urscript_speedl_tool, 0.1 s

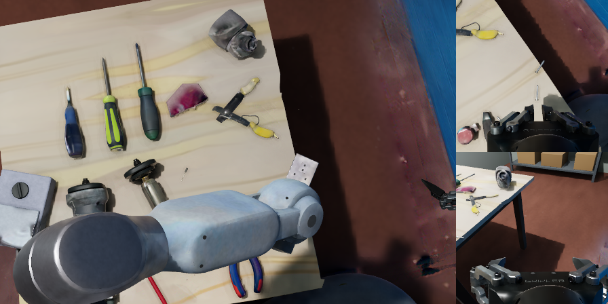R 416 1148 268, -51 60 62, 79 4 61, 103. L 111 1176 182, 7 99 16, 91 0 -41, 14. Camera 1242, 0 97 25, 100 0 0

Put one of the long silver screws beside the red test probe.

speedl(in_tool([0.000, 0.000, 0.000, 0.00, 0.00, 0.00]), a=5) # right
rq_move(0) # right
speedl(in_tool([0.019, 0.012, 0.139, 0.00, 0.00, 0.00]), a=5) # left
rq_move(222) # left
